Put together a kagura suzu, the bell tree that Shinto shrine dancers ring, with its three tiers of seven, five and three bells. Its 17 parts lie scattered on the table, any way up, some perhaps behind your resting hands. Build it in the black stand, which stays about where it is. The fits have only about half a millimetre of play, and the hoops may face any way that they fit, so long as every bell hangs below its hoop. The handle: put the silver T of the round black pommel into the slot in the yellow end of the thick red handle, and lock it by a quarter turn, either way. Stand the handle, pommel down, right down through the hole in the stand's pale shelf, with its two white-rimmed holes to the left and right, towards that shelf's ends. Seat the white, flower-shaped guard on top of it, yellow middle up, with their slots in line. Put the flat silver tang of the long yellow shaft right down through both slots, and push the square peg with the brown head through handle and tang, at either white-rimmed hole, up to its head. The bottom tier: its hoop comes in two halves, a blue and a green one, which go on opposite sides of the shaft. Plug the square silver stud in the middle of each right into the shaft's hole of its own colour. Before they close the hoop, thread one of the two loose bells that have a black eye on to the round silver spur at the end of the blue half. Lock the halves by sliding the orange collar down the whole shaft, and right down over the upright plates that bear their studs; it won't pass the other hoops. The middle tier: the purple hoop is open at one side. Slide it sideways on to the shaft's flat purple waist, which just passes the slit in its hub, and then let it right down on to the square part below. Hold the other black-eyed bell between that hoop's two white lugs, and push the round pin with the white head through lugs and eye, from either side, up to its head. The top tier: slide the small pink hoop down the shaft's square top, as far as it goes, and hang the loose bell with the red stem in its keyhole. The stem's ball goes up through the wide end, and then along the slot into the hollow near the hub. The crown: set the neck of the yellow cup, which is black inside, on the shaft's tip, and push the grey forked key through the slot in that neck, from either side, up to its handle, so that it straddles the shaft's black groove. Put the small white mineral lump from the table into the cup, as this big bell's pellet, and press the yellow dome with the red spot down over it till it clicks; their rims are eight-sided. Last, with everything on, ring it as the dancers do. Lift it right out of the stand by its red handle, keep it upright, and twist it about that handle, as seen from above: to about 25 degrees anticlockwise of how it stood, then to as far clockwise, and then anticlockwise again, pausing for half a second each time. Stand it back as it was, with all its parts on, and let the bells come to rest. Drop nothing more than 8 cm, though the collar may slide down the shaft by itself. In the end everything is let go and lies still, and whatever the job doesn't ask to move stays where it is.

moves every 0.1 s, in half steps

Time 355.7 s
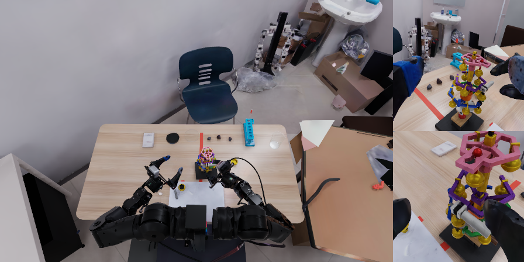C558 R508759361430528566569501573062e577735285 L474734356568484572571489431080e413714280

R471518443496486493500 L501504497
R476514456495490496500
R486508473496494498500
R490506480498496497500
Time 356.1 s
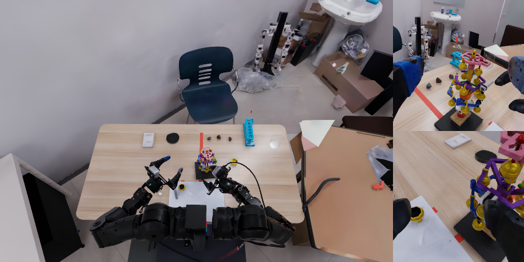C558 R504761354427531561564501577062e577734283 L474735355568484572571489431080e413714279

R486510476498494497500
R471526464496488493500
R460540456495482491500
R452542454495480491500e476522496
